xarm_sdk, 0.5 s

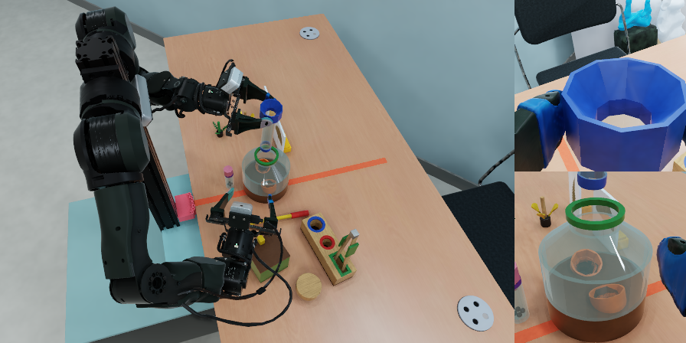R 223 -142 203, 45 89 2, 89 -45 -1, 80. L 306 -11 326, 90 -44 -8, -44 -89 -11, 50. Camera 122 -561 922, 15 55 -82, 96 -27 0
right.set_servo_cartesian([223.1, -141.9, 203.4, -28.2, -88.7, -88.7])
right.set_gripper_position(732)
left.set_servo_cartesian([305.5, -11.3, 326.4, -127.9, -82.2, -78.3])
left.set_gripper_position(462)

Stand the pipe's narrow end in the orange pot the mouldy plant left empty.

right.set_servo_cartesian([222.3, -141.5, 202.6, -34.3, -89.0, -82.2])
right.set_gripper_position(736)
left.set_servo_cartesian([303.1, -17.7, 316.7, -116.7, -82.4, -89.4])
left.set_gripper_position(79)
